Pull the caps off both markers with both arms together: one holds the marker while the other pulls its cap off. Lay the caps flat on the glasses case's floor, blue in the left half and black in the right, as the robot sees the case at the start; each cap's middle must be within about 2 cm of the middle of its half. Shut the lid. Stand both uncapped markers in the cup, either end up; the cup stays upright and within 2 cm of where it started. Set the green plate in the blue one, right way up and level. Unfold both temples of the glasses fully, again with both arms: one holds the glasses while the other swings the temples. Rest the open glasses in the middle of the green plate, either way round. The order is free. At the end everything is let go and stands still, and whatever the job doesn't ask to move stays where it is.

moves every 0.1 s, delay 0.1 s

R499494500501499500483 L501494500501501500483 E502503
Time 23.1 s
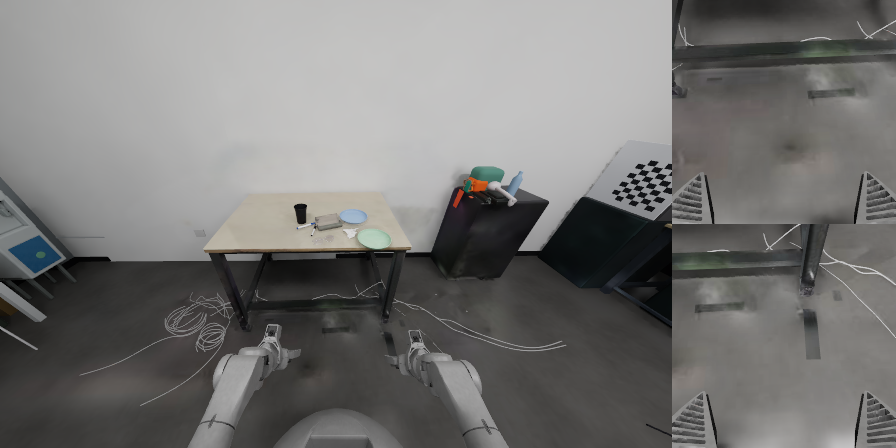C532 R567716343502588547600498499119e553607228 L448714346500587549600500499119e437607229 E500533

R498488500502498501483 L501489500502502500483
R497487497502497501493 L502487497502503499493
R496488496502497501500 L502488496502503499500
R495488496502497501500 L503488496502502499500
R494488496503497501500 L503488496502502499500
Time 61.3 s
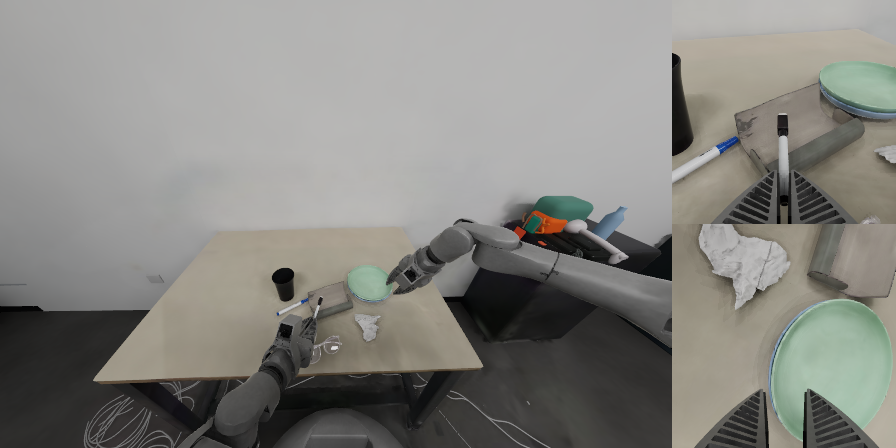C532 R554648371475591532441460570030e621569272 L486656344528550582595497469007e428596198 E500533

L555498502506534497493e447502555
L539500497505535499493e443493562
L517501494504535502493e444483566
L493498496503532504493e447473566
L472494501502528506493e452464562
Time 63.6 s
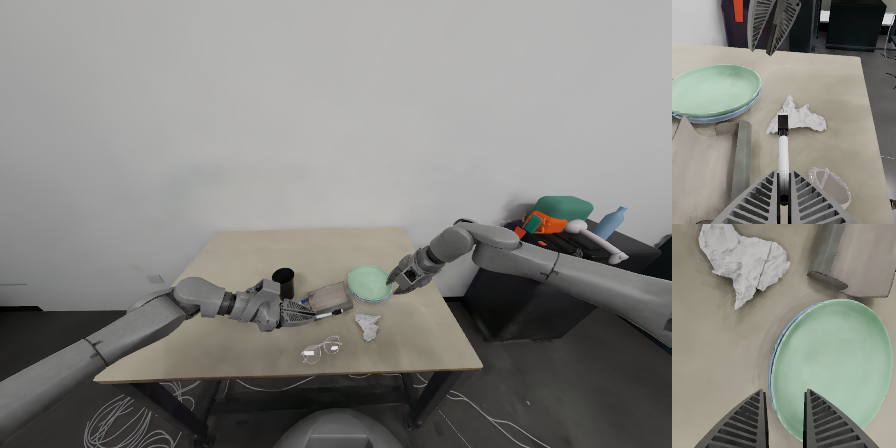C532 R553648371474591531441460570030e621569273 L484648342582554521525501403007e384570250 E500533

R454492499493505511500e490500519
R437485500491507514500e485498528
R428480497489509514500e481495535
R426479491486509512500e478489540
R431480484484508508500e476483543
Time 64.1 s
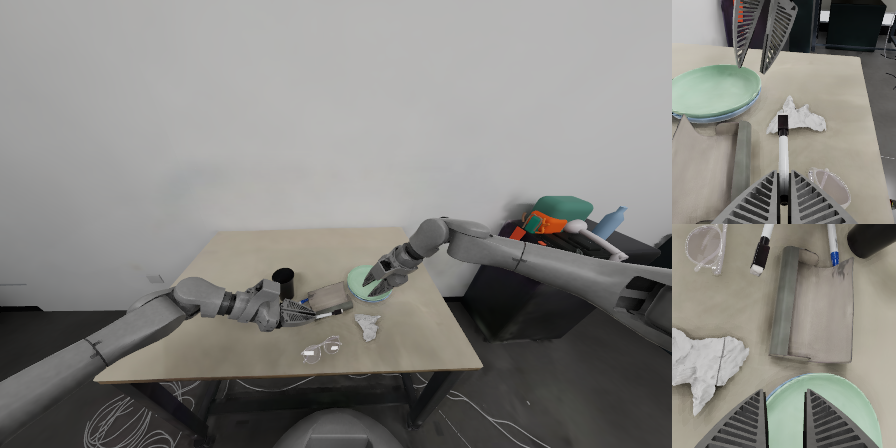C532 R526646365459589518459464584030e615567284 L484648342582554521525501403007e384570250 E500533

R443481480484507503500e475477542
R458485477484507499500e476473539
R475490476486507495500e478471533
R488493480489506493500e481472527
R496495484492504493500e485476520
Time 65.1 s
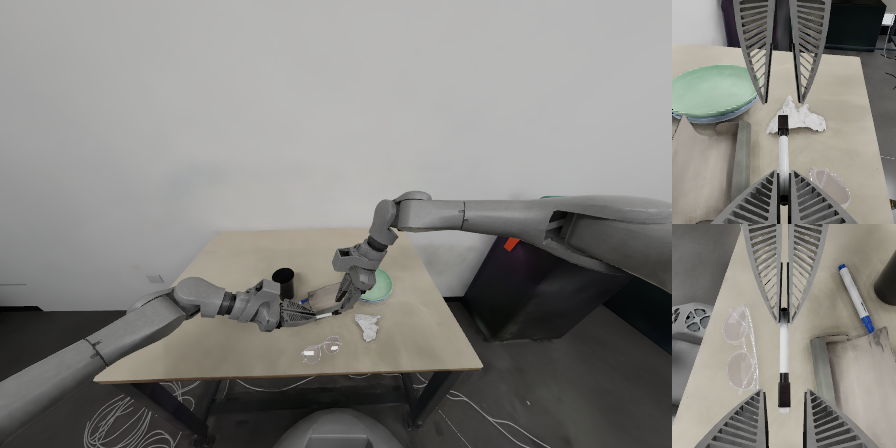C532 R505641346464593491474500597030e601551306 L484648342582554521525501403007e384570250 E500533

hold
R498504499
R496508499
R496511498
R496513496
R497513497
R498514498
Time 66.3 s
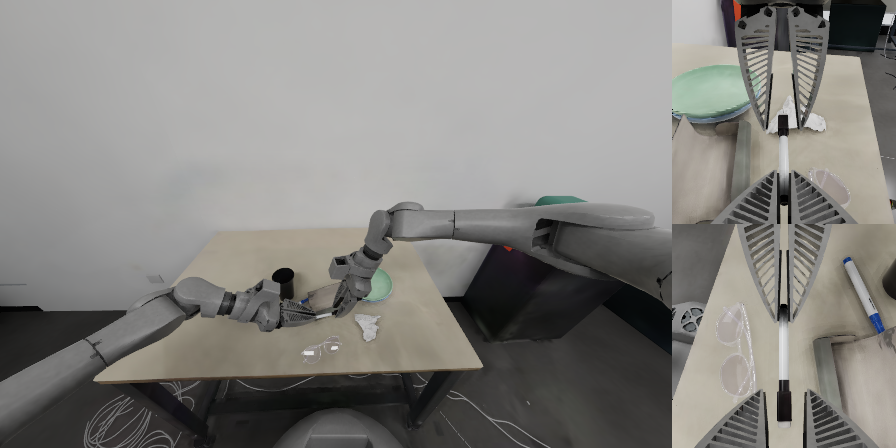C532 R502648346464593491475500597030e599555306 L484648342582554521525501403007e384570250 E500533

R500504499
R500503499500500500469
R500503499500500500469
R500503499500500500488
R500502499500500500490
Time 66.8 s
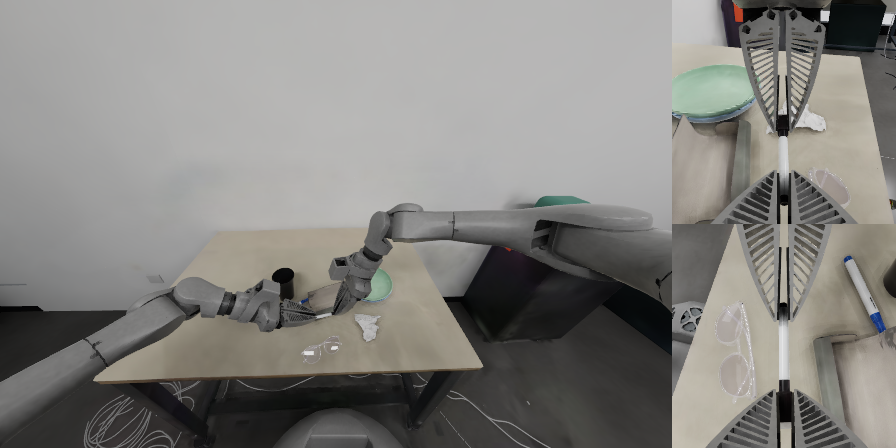C532 R502649346464593491475500597010e599555306 L484648342582554521525501403007e384570250 E500533

R500501499500500500490
R500500500500500500490
R503500500 L498500500
R506500501 L495500499
R505500501 L495500499
R505500501 L495501499
R506500501 L494501498
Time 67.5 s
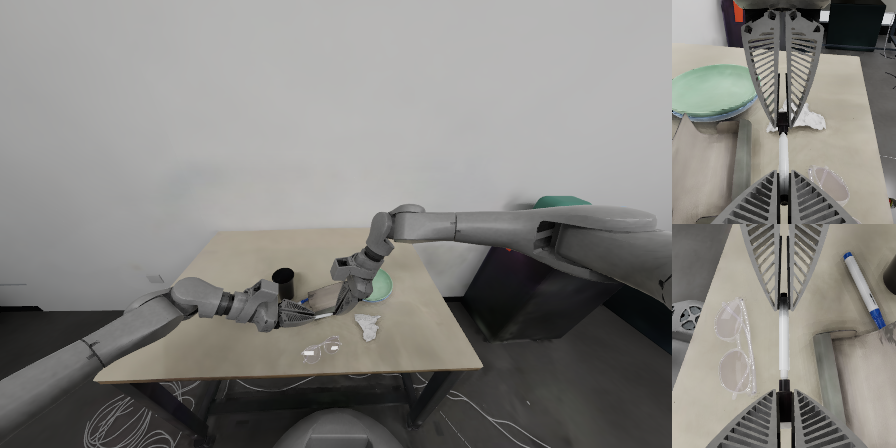C532 R504649346464593491475499597010e600555305 L483648342582554521524501403007e384569249 E500533

R506500501 L495501499
R506500501 L495501499
R505499503 L495500498
R505499503 L495501497
R504499503 L496502498
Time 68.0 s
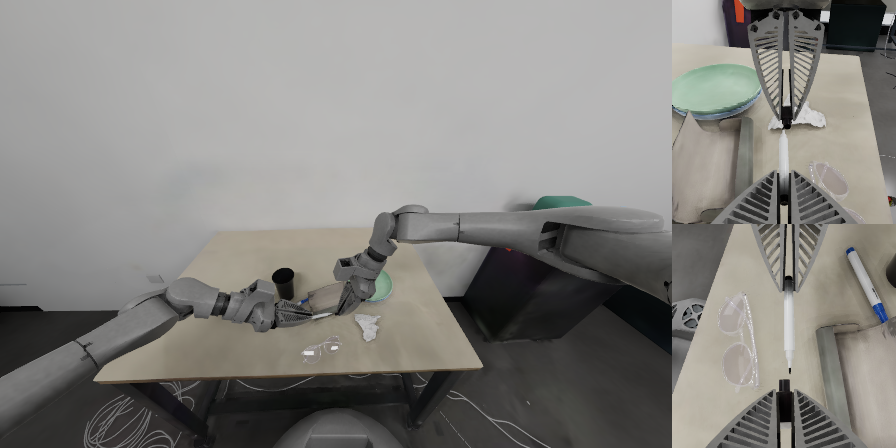C532 R506650346464593490475500597010e601555304 L481648342582553522525502403007e384568248 E500533

R503499503 L497502498
R502498503 L497501498
R501498503 L496500498
R501499503 L496500498
R501498503 L497501498
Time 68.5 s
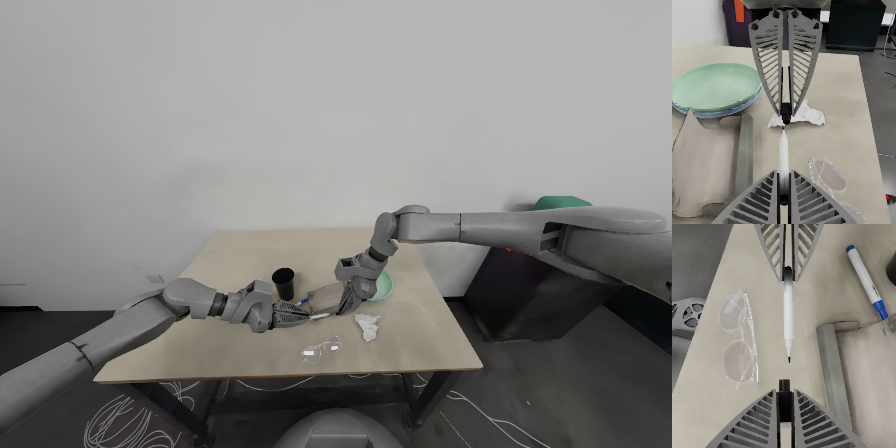C532 R506650346464593490475500597010e601555304 L479648341582553522525501403007e383568248 E500533

R501498502 L497501498
L497501499
L497501498
L497501498
L497501498
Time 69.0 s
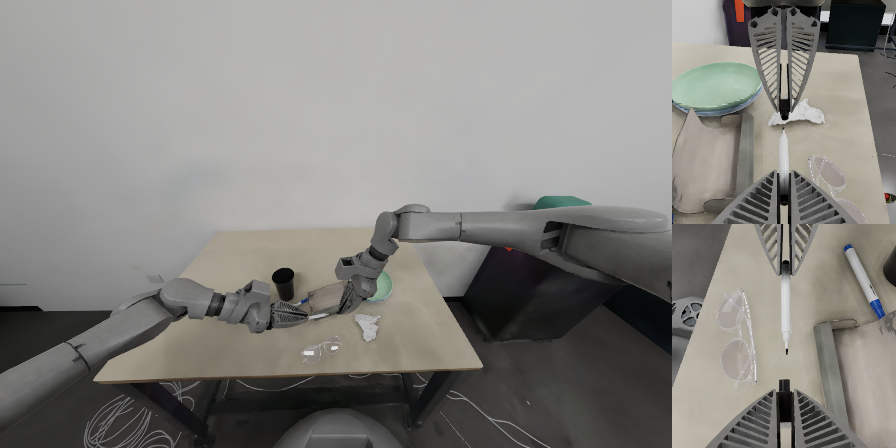C532 R507650347464593491475500597010e602555304 L478648341582553522525501403007e383567247 E500533

L497501499
L497501499
L497500498
L497500498
L499501498
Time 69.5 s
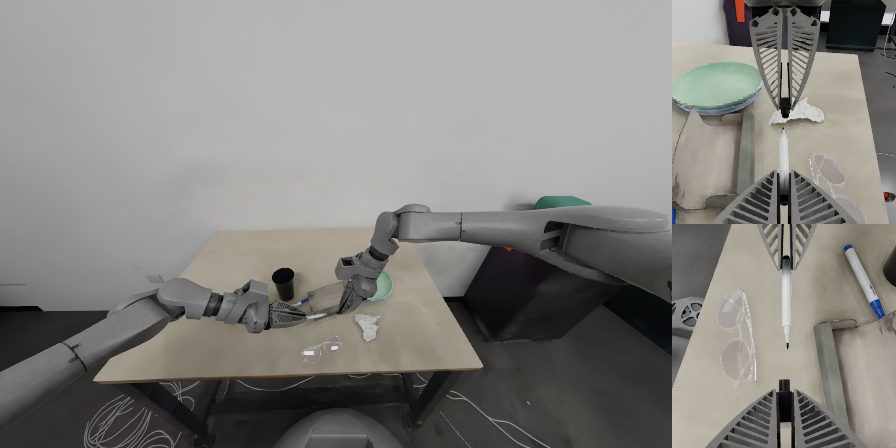C532 R507649347464593491475500597010e602555304 L477647341582553522525501403007e383567247 E500533

hold
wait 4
L501500500500502500493e500500503
L503497503502505502493e501499510
L504491510504508505493e501497518
L505487514505511507493e501494527
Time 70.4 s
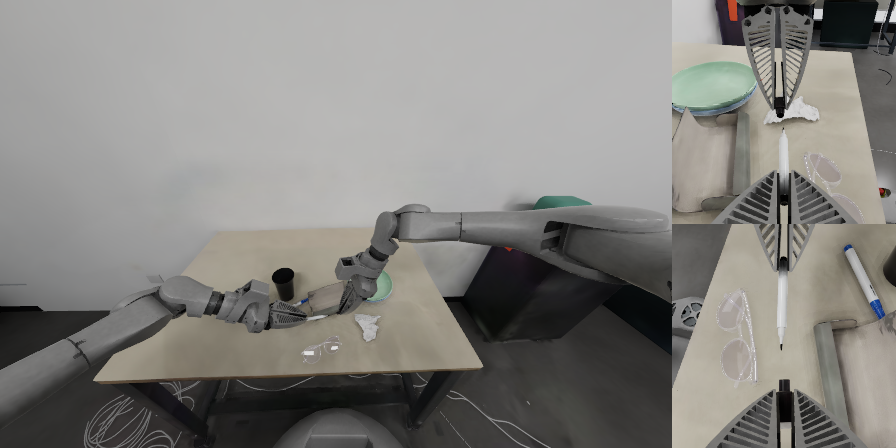C532 R507649347464593491475500597010e602555304 L478647340582555518520503402007e383566250 E500533

L502484519506513509493e502490533
L496481524507513512493e502486535
L490477529508512513493e502481535
L485476529507511514493e502478533
L480476529507509514493e502477529
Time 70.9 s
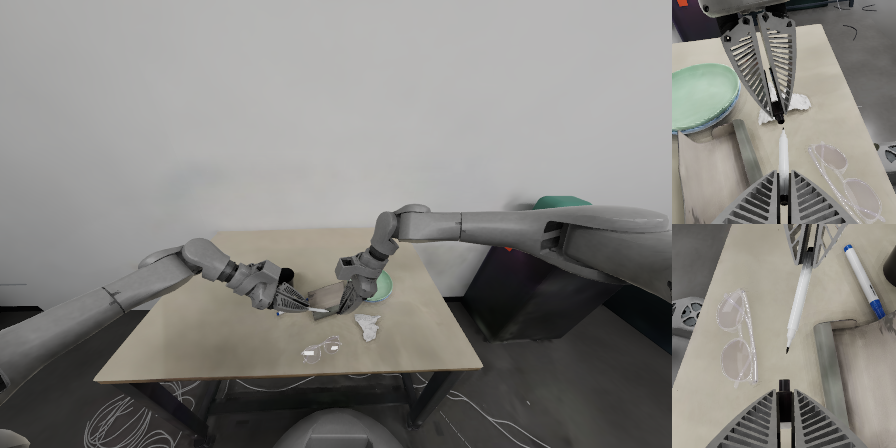C532 R507649347464593491475500597010e602555304 L478641347573568505495512401007e384561265 E500533

L480476527506506512493e501478523
L482480522505504509493e501482517
L487486515503502506493e501488510
L493494508501501503493e501494505
L497499503
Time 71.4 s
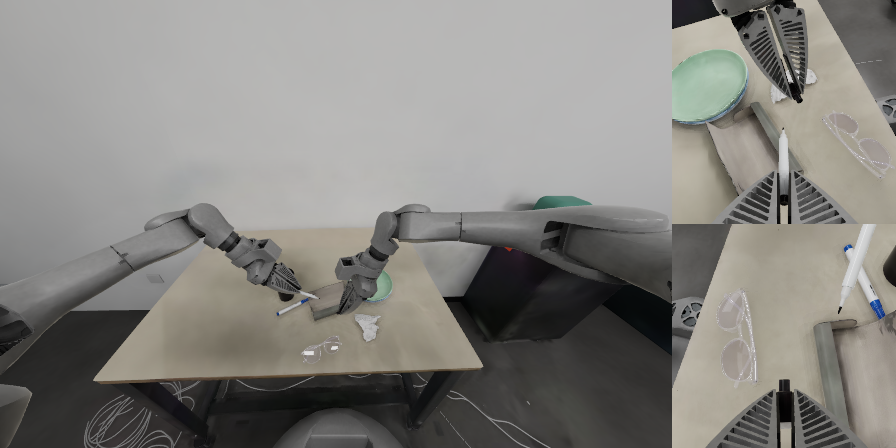C532 R507649347464593491475500597010e602555304 L471633355562578504483518403007e384553273 E500533

L498500502
hold
hold
hold
hold
L501500502502501501493e500499501
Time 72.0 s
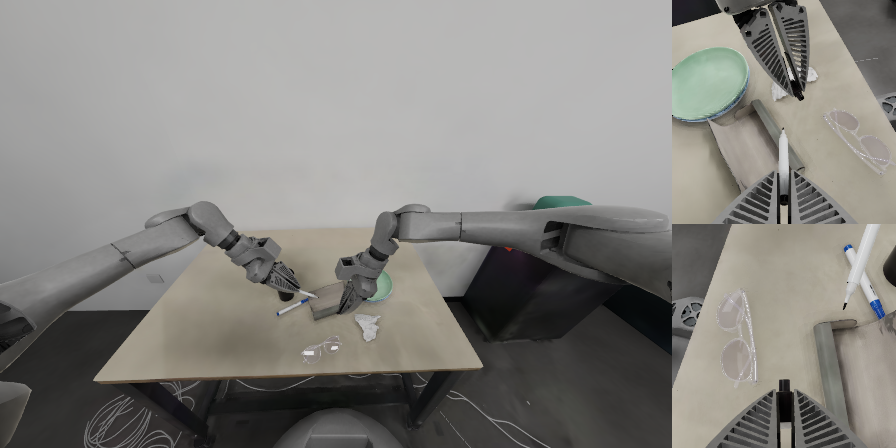C532 R507649347464593491475500597010e602555304 L470633356562579504483518403007e385552274 E500533

L503498507506506503493e501496506
L505494513512512506493e503492513
L506487522518518509493e505488518
L507482526521523512493e507483523
L506478528524528515493e508478525
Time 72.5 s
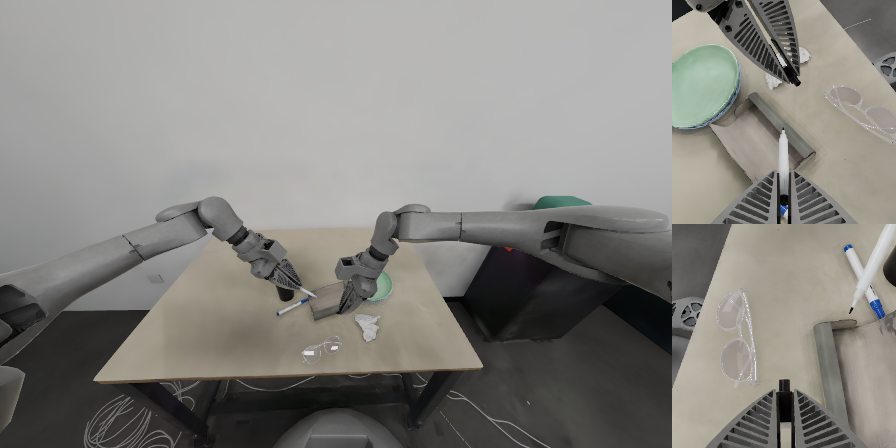C532 R507649347464593491475500597010e602555304 L471633360553585506462530413007e386548279 E500533

L502475529525531518493e509472525
L496474528524532520493e509468524
L488471529523532522493e509465521
L480471529521531524493e509463517
L474471527519529524493e508464513
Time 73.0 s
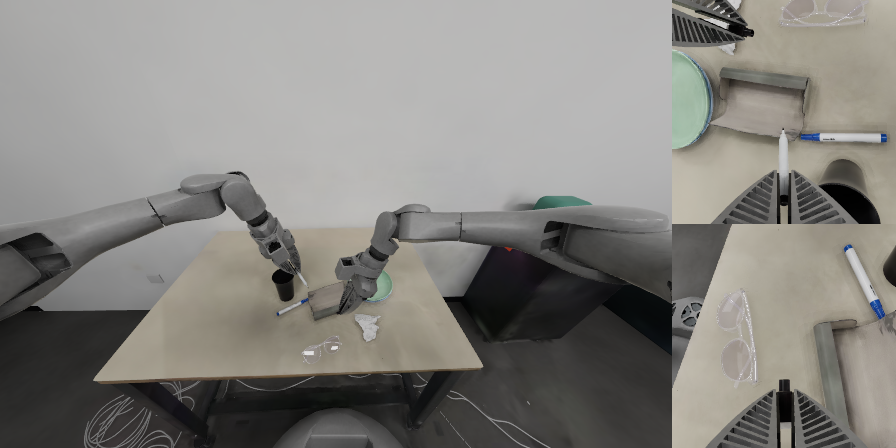C532 R507649347464593491475500597010e602555304 L467626371526595519413532462007e390535291 E500533

L471470525516525523493e507466509
L473473522512520520493e506471506
L479476518509515515493e505477504
L487483511505509509493e502485501
L497491505502504503493e501493500
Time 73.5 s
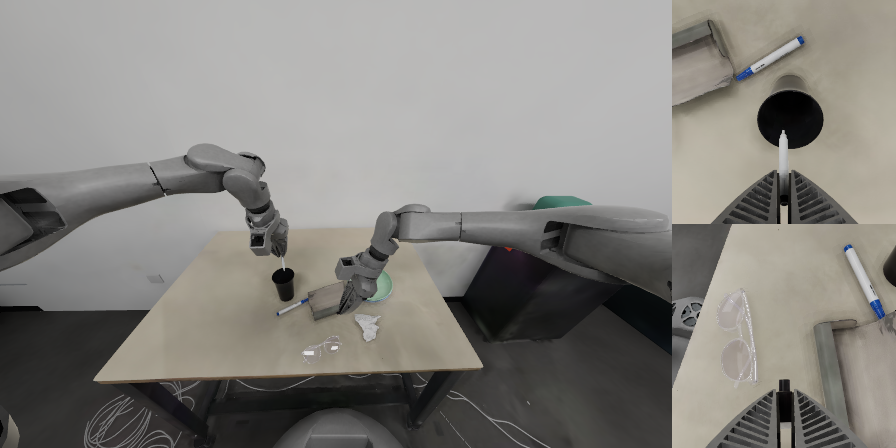C532 R507649347464593491475500597010e602555304 L453617381502594534400502499007e394522295 E500533

L501497501
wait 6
R498500500e499500500
R494499501499501502490e499500501
R488498502499503504490e498499502
R482497502499504505490e497498503
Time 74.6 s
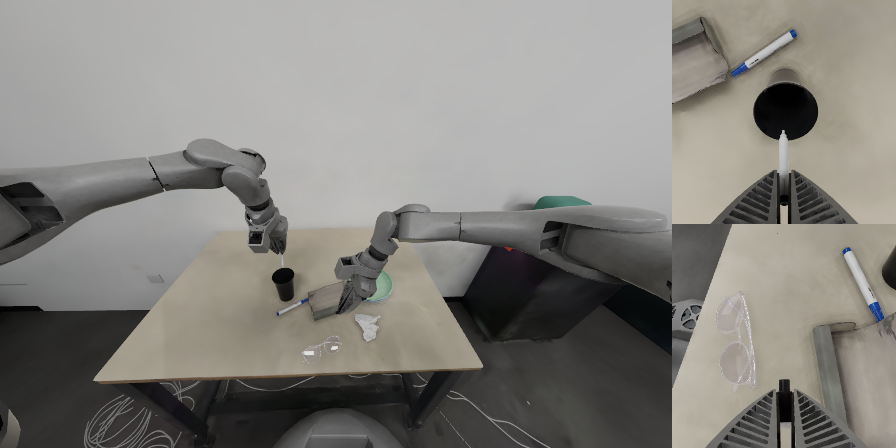C532 R505649347462592491476500597010e601555304 L453615382501594535400500502007e394520295 E500533

R476495503499506505490e495498504
R472494505499507506490e494498505
R471494507498509507490e494497505
R469492510498511508490e493496505
R468490513498512508490e493495506
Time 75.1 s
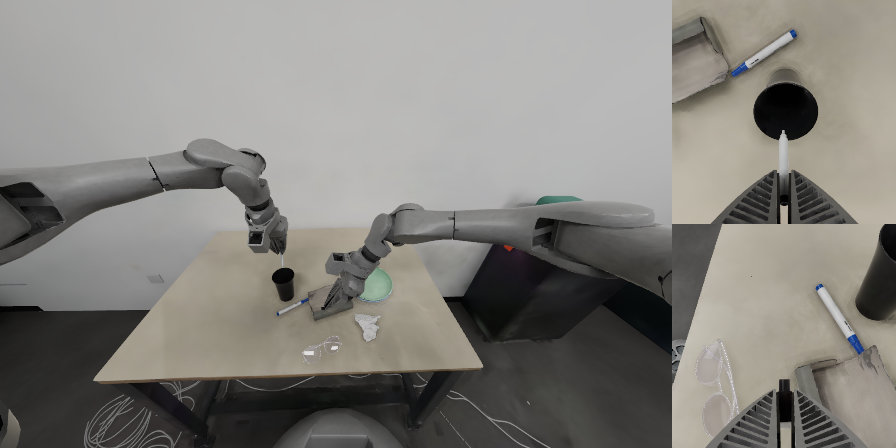C532 R493647349451587494489500599010e599554306 L453615382501594535400500502007e394520295 E500533

R470491515498514507490e492495507
R472491518498515506490e491495507
R475492520497517505490e490495507
R479494523497518504490e490494507
R485497524497519503490e490493507
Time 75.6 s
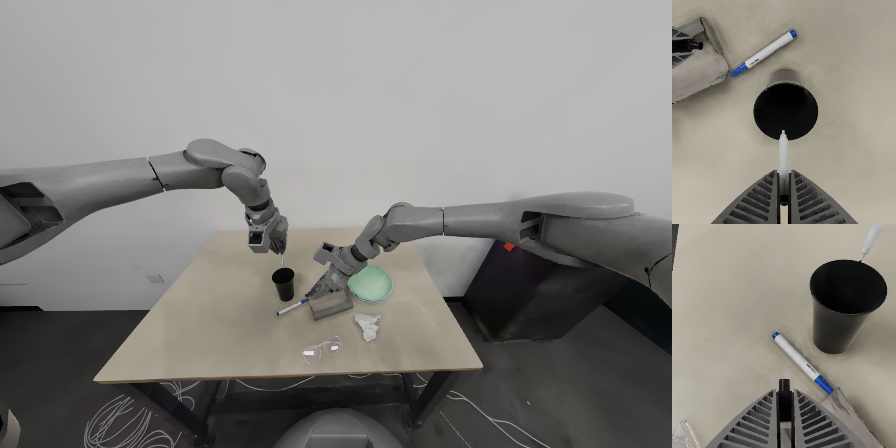C532 R479643358441581506517506598010e595551309 L453615382501594535400500502007e394520295 E500533

R490498525497520502490e490493507
R496500525496520500490e490493507
R502503523496521498490e489493507
R508506521496521496490e489493507
R513507517495520495490e489493506
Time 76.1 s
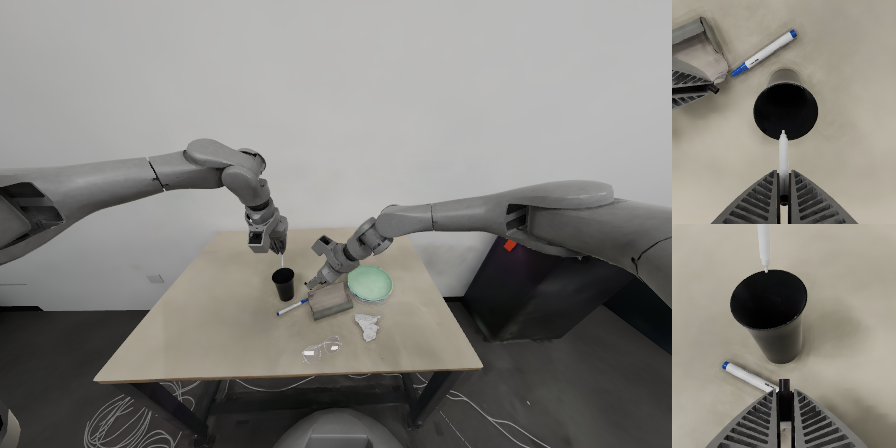C532 R477644370446582521552512584010e590548312 L453615382501594535400500502007e394520295 E500533

R518508514494519494490e489492506
R522510510494518492490e489492506
R525509507495517491490e490493505
R526509502495516491490e491493504
R526509498494515491490e492494504
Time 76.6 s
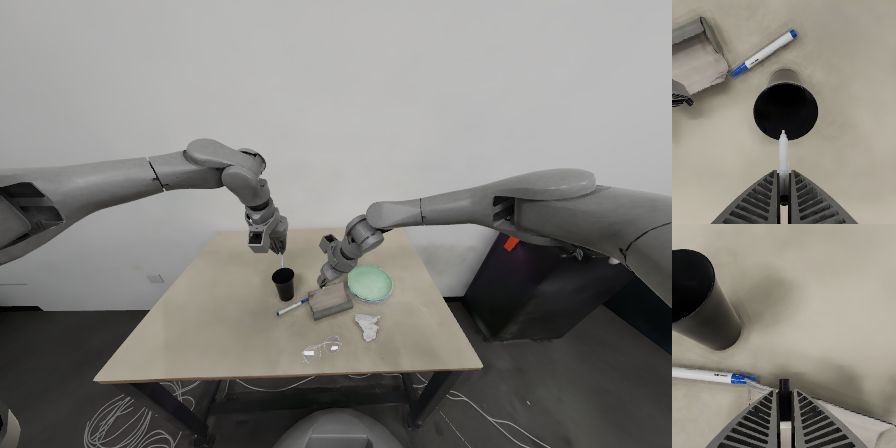C532 R489650374467590527579511560010e585545315 L453615382501594535400500502007e394520295 E500533

R525506496494514492490e492494504
R524505494495512492490e493494503
R522503493496510492490e494495503
R518502493496508493490e494496502
R515501493496506495490e495497502
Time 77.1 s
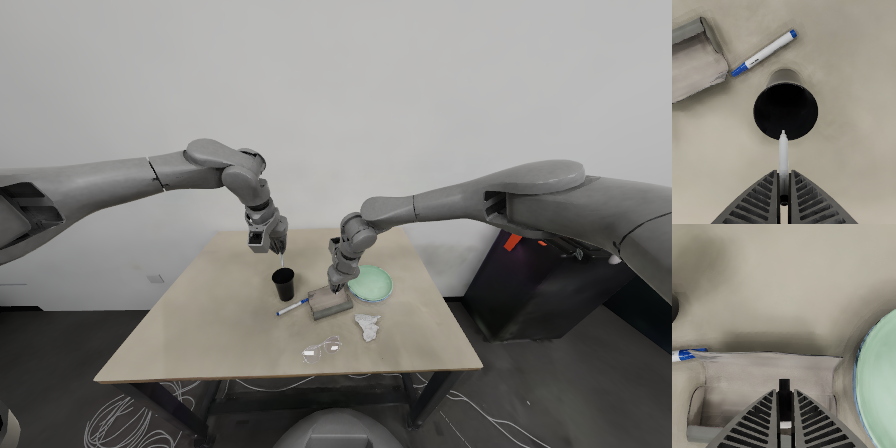C532 R502653371486596524591503541010e582542316 L453615382501594535400500502007e394520295 E500533

R511501494497504496490e497497501
R507501496498502497490e498498501
R502500498e499499501
hold
R500500498
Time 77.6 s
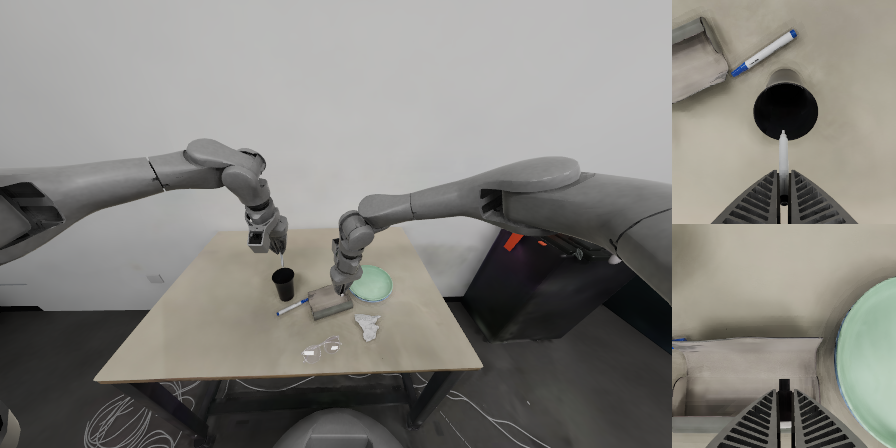C533 R506653370492597521593500536010e581541317 L453615382501594535400500502007e394520295 E500533

R500500498
R500500498
hold
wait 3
L499506501
L498512501
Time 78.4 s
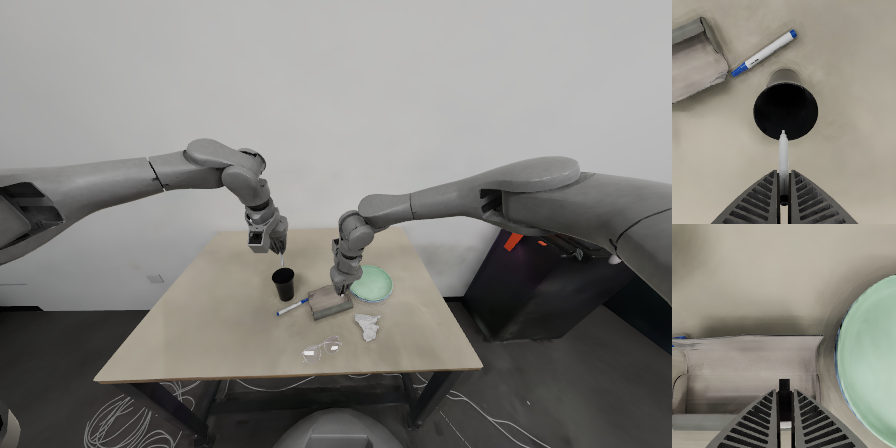C533 R506653369492598521593500536010e581541317 L453615382501593536400500502007e394520295 E500533

L497512500
Re499489502 L498513499e501494501
Re498487502 L499515500e502493502
R497496504 L500501507
R499503501 L500505504
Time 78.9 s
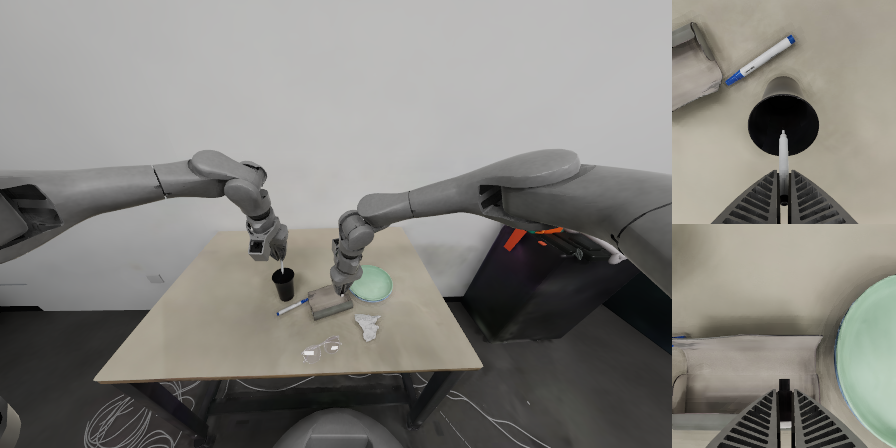C533 R506653369493598521593500536010e580539317 L452622381501594535400500503007e394520296 E500533

R499507500 L500511502
R499507499 L500511500
R499508499e497493502 L500512500e503497503
R500509500e496492502 L500515501e503496503
R500504502 L502504506
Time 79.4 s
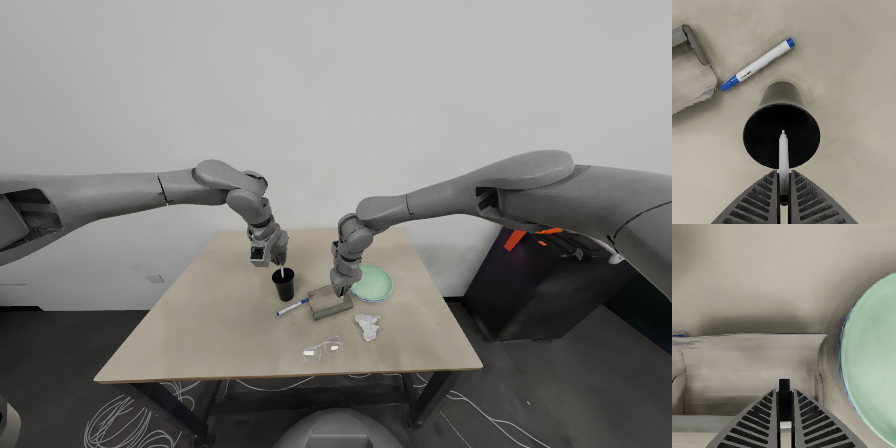C533 R505656369492598520593500536010e579539318 L452628381501594534400500503007e395521296 E500533

R500504502 L502505504
R501507501 L500511503
R501507500 L500511501
R502509499 L501512500
R502510500 L501514501
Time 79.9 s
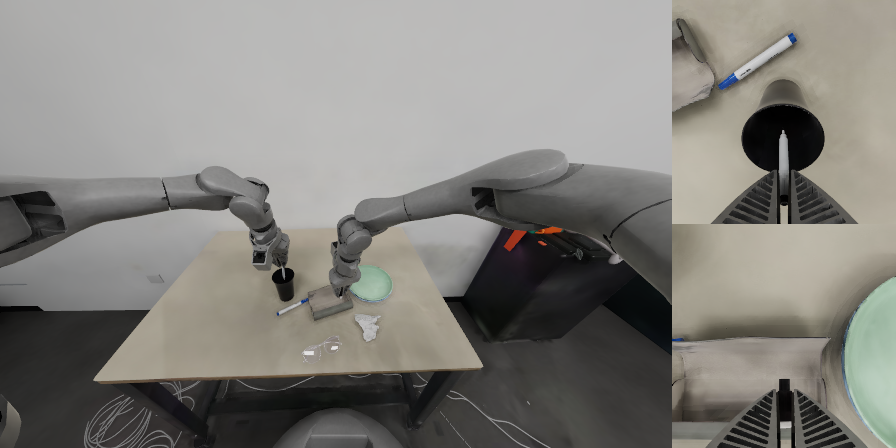C533 R504657370492598521593500536010e578539318 L452631382501594535400500503007e395521297 E500533

R502509499 L500512501
R502509499 L500512501e503499503
R502510499 L500514501e504500504
R502509499 L501505505
R502509499e498497501 L501508504
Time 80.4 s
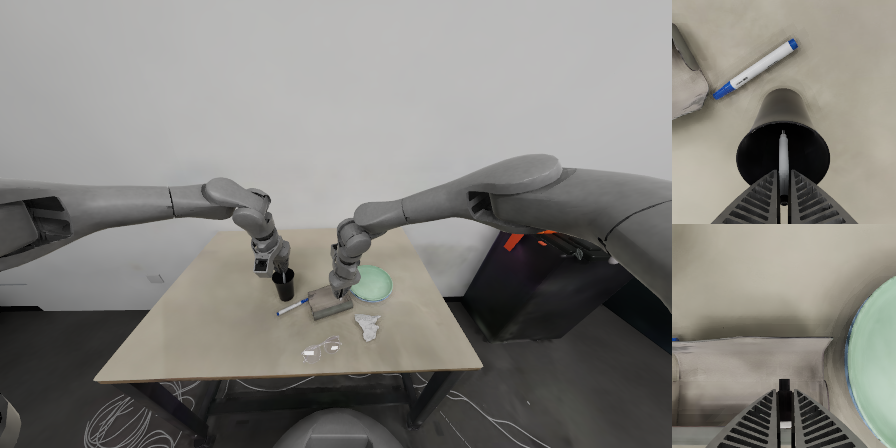C533 R504660370492598521593500536010e577540318 L452638381501594535400500503007e396522298 E500533

R502510499e498497501 L500513502
R501506501 L500512500
R501505501 L500512501
R503508500 L500514502
R503508499 L500511500
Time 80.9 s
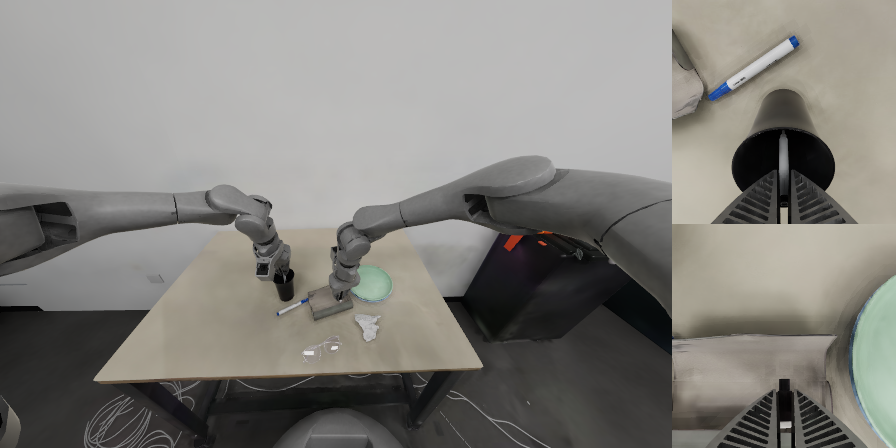C533 R504662370492598521593500536010e576541318 L452643382501594535400500503007e397524299 E500533

R503509498 L501512500
R503509498 L501514501
R503508498 L500512500
R503507498 L500511501
R503508497 L500512501
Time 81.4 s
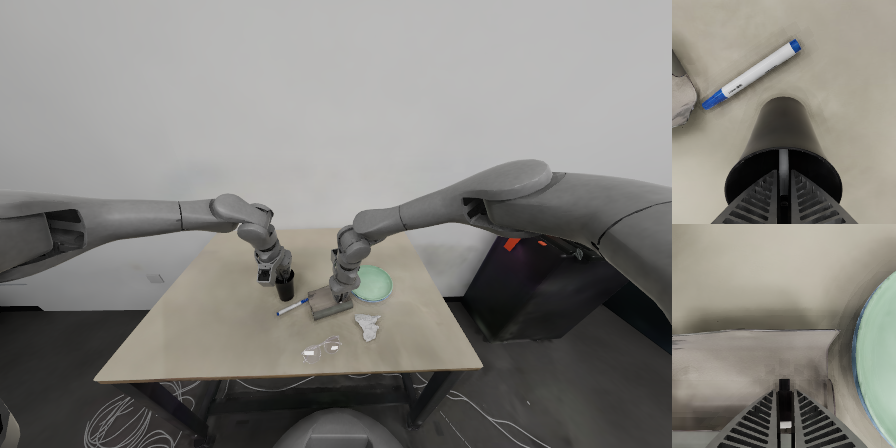C533 R505665369492598521593500536010e576542318 L452648382501594535400500503007e398527300 E500533

R503508497 L501510501
R503507497 L501507501
R503505498500500500514 L500504501500499500514
R503504498500500500508 L500503501500499500509
R503504499500500500507 L500502501501499500507
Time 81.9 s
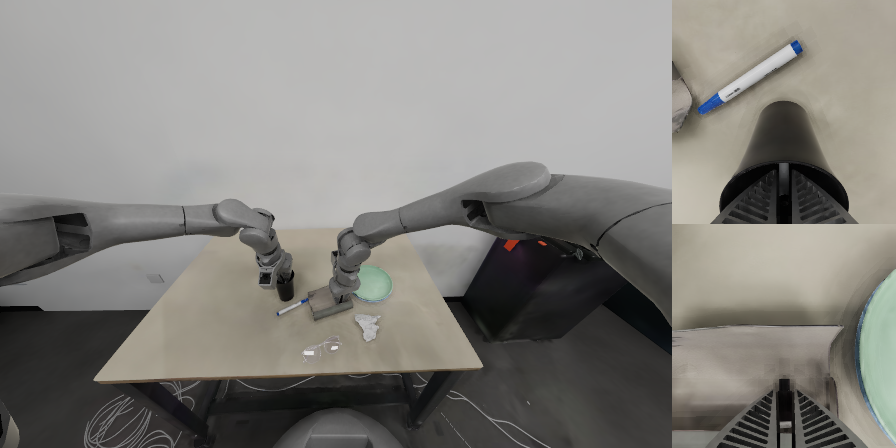C533 R505666369492597521594500535014e576543318 L452651382501594535400500502011e399528301 E500533

R504504499
R504504499
L498501501
R500494502 L498495501
R499489503 L499488501
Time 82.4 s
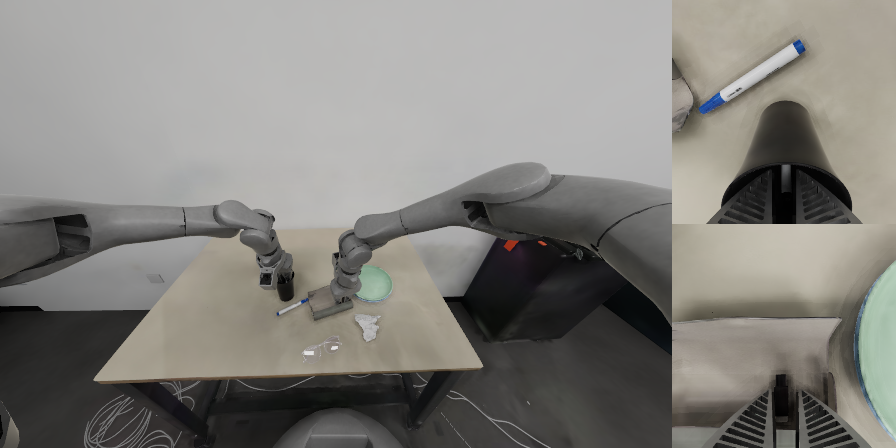C533 R506667368492598521593500535017e577543318 L452651382501593536400500502015e398528301 E500533

R499486502 L501484501
R499489501 L501487501
R498488502 L500487500
R498486501 L501484500
R497484502 L501482501
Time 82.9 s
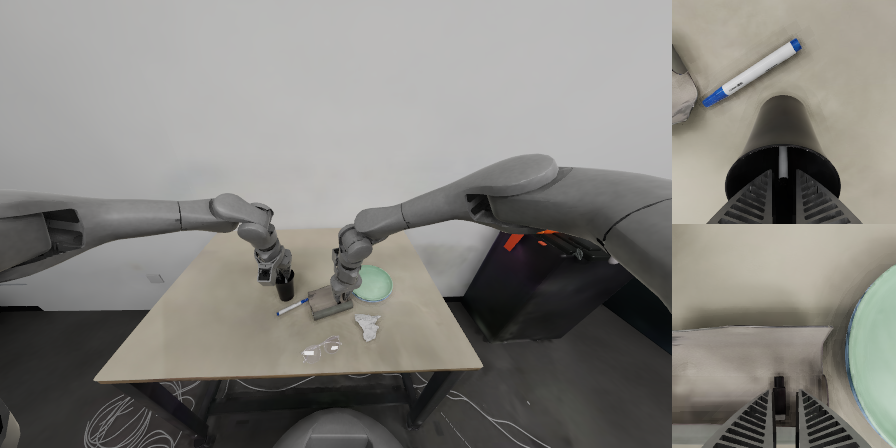C533 R506663369493598521593499536017e577540318 L452646382501593536400500501015e397526300 E500533

R498488502 L501487501
R498488502500500501507 L501487501500501500507
R498486501500500500507 L501484500500501500507
R497484502500500500505 L500482501
R497488501 L500487501
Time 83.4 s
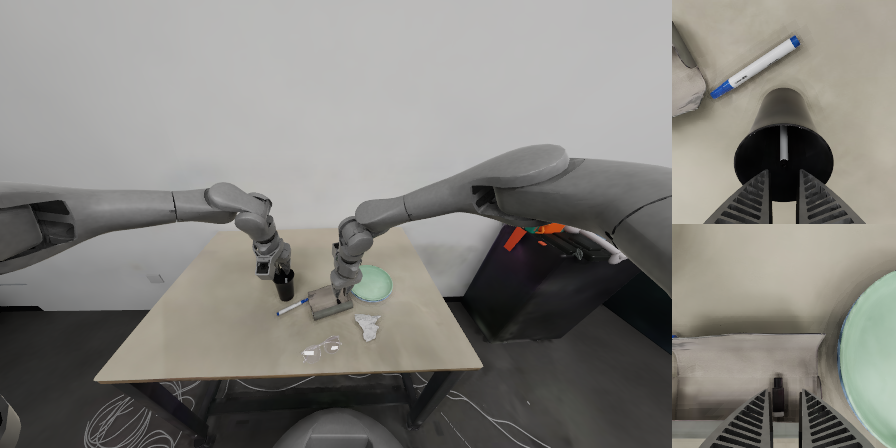C533 R506657370493598521593499535023e578537318 L452639382501593536400500502021e397523299 E500533

R497488501500500501508 L501487501500500500511
R498486501500500501508 L501484500500500500511
R498484502500500501505 L501482501500501500506
R498488501e498487501 L501487501
R498493500e497490501 L500493501
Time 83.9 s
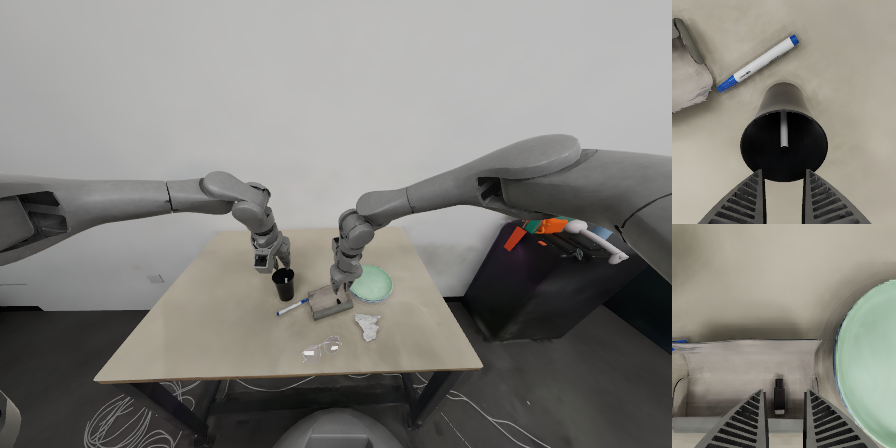C533 R505652370492597521593500536030e579534318 L452633382501594535400500502030e396520298 E500533

R499496501 L500496501e501494500
R498498500 L500497500e501494500
L503496502
L504497502
L503498501
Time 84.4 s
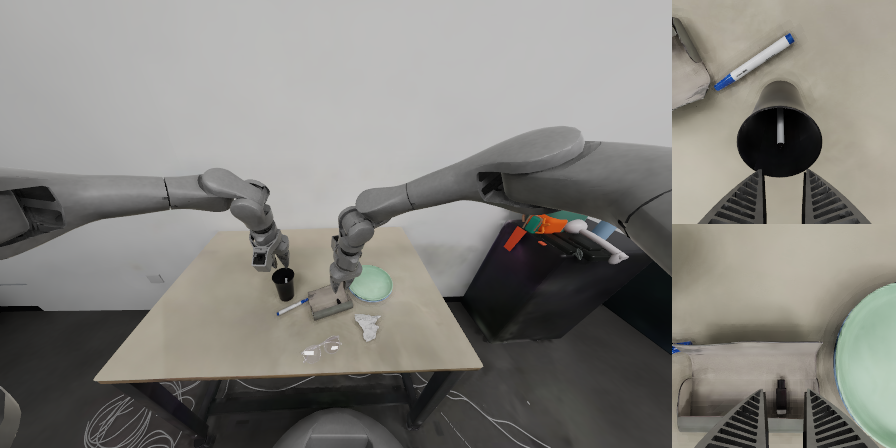C533 R505651370492597521593500536030e578531318 L451632382500594535400500502030e396519298 E500533

L502499501
L502499501
hold
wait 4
L501501498500498499500e499500499
L504503492498495495500e496500496
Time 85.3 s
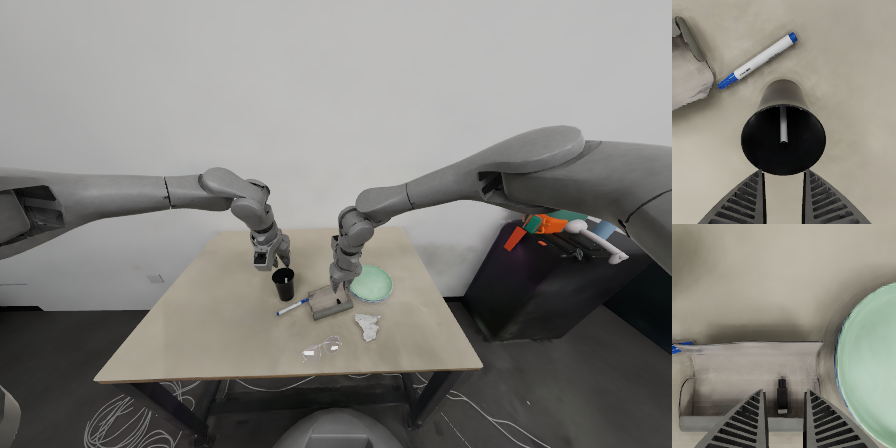C533 R505650370492597521593500536030e578531318 L452632382501594535400501502030e396519297 E500533

L506505486495489490500e493500493
L509505482493484485500e491500490
L510504480491479482500e489500487
L509502480490474481500e488500484
L506502482489470480500e487501482
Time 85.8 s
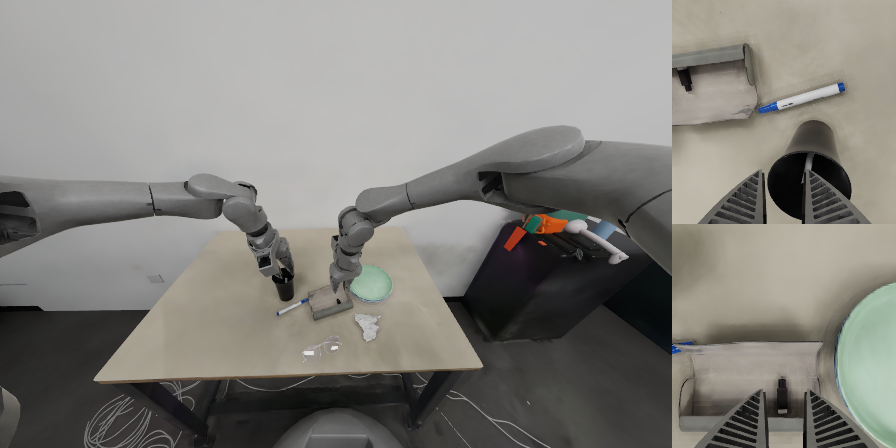C533 R505650370492597521593500536030e578531318 L459634372516595525406523474031e392519293 E500533

L503501484487468480500e486502481
L498501487487466481500e487502480
L493503487486466483500e487502479
L489503488486466485500e488502479
L487506487486469487500e489503480
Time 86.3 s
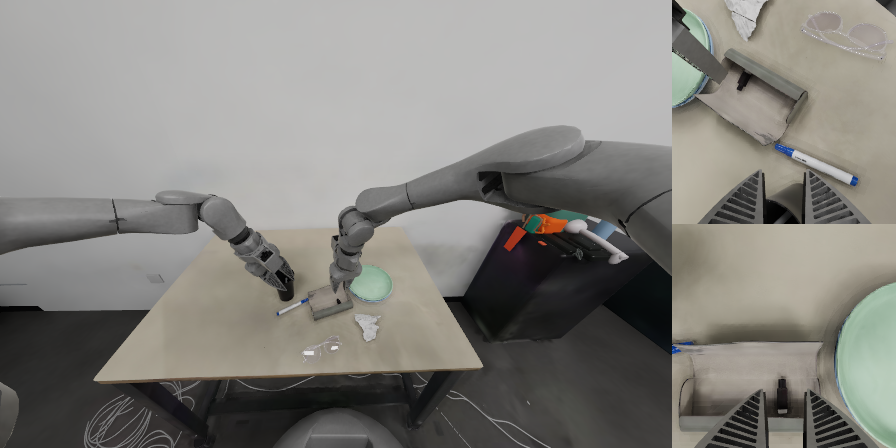C533 R505650370492597521593500536030e578531318 L460636363537591517449536421031e386520284 E500533

L487507486487473489500e491503482
L488507486489477492500e493503484
L490505489491483495500e495502488
L494503494495490497500e497501493
L497502498498496499500e499501497
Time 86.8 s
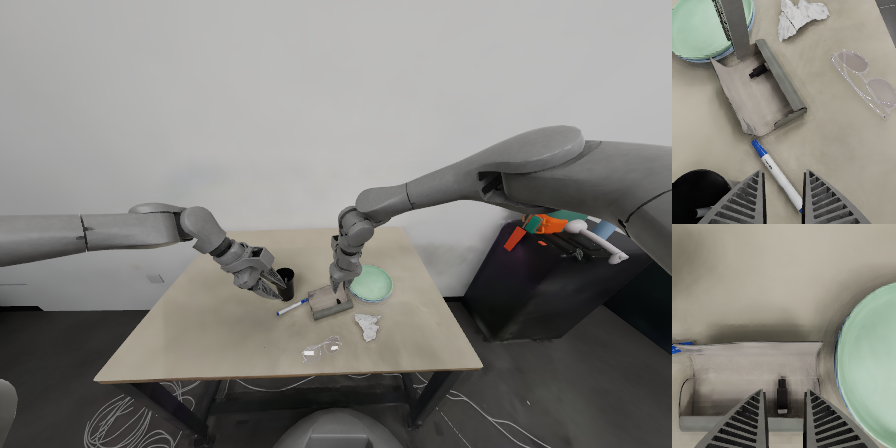C533 R505650370492597521593500536030e578531318 L456639357545588516490522403031e382521277 E500533

hold
L499501498
L499502497
L499502498
L499502498
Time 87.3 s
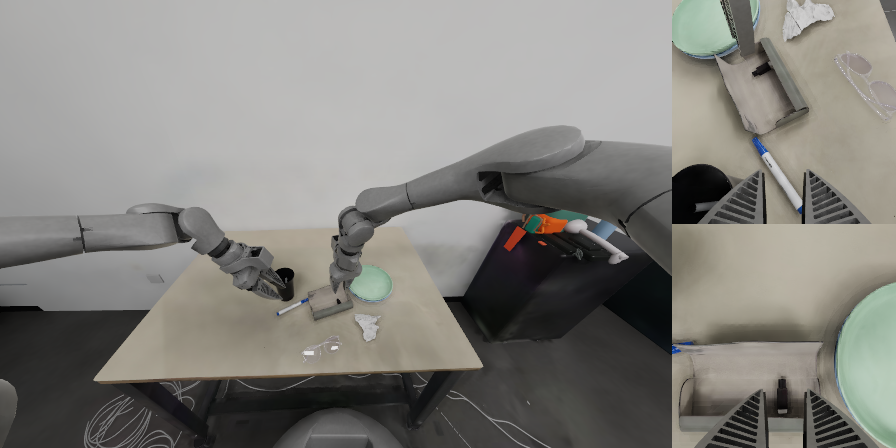C533 R505650370492597521593500536030e578531318 L455639357545588516493522403031e382521276 E500533

L499501499
hold
L503503498499499498500e500501501
L511509495497496493500e501503504
L520517493495492488500e503505507
